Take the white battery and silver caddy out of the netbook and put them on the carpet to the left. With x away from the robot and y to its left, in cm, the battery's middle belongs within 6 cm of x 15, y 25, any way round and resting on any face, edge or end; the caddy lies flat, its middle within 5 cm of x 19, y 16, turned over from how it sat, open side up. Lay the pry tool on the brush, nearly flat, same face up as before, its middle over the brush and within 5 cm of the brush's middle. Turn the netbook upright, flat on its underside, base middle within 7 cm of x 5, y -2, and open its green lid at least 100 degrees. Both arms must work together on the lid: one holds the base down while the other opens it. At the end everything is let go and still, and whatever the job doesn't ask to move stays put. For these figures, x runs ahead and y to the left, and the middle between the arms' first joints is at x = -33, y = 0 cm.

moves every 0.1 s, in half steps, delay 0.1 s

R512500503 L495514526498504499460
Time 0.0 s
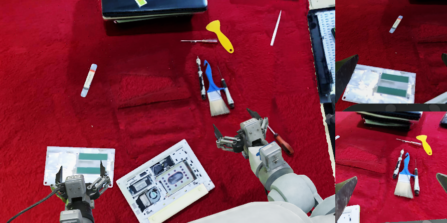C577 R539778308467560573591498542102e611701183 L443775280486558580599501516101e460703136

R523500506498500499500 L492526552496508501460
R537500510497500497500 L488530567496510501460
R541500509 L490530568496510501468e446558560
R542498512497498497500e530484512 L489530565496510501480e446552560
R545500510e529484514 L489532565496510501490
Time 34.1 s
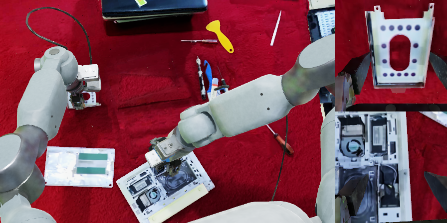C577 R493819278463591480447496585076e584691313 L431832336500600501513501401077e425704262

R502548501 L500460500500500500505
R502532501 L497450503
R501516502 L501452502
R499508502 L504460501
R500506500 L502468501
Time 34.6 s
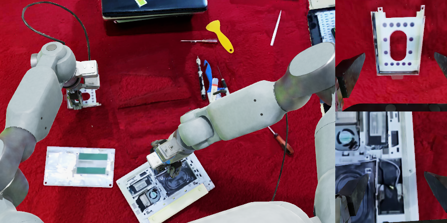C577 R493827278463591481447497585076e581696311 L431823336500600501513501401087e418701260

R500504500 L502480501
R500502500500500500460 L499482502
R498500499500500500460 L498484499
R498500499500500500466 L496482501
R498500499498500499479 L498482499
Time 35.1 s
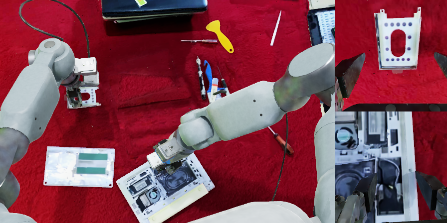C577 R493828278463591481447496585052e581696311 L432818336500600501513501401087e415699259

R498500499500500500479 L498482499
R498500499500500500479 L498484499
L498488499
L498494499
hold
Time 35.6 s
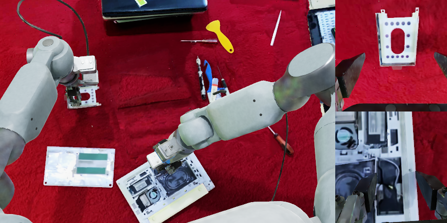C577 R493828278463591480447497585052e580696311 L432815336500600501512501401087e413697258

L496498499
L496498499
hold
hold
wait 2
R500500506 L512498472499498496468
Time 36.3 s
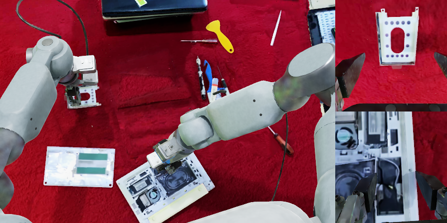C577 R493828278463591480447497585052e580696311 L431814336500600501513501401087e412697257

R503500513500504500490 L523494444500496494468
R503500513 L521498454501500496478
R506500522500506500490 L530498456502502494494
R508500533500508500490 L533492447502500492500
R510500540501510498490 L531494430502498492500
